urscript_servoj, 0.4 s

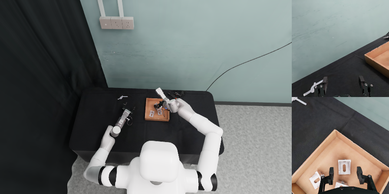R joints 80 21 -98 -65 89 35 -6, 616 -25 89, 50 40 -77, 63 -78 0, 50. L joints -11 34 26 -81 -16 -6 0, 583 209 90, 94 -33 -11, -34 -89 -30, 70. Camera -115 44 1337, 54 2 -84, 5 -100 0
servoj([1.4032, 0.3705, -1.7051, -1.1364, 1.5541, 0.6067, -0.1067]) # right
rq_move(71) # right
servoj([-0.1903, 0.5932, 0.4587, -1.4191, -0.2766, -0.1133, -0.0002]) # left
rq_move(0) # left

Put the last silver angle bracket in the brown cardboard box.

servoj([1.4376, 0.5195, -1.6566, -1.3468, 1.5893, 0.6653, -0.1787]) # right
rq_move(65) # right
